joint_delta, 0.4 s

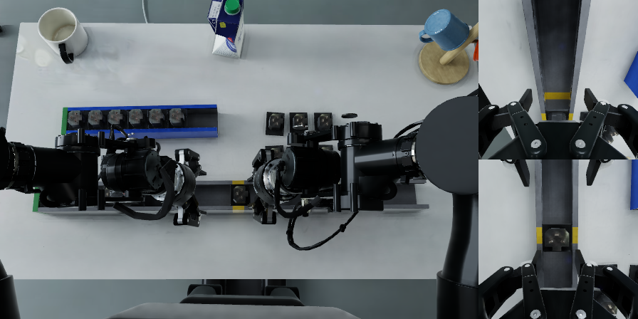R joints 102 -5 -40 95 94 -21 -5, 274 -40 78, 0 26 -97, 100 -1 0, 50. L joints -97 16 39 -98 -85 20 6, 275 65 71, 0 -31 -95, 100 0 0, 78. Camera 149 -1 904, 23 -1 -97, -1 -100 1

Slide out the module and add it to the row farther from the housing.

R482514536480499465504496 L513514516500521482502501
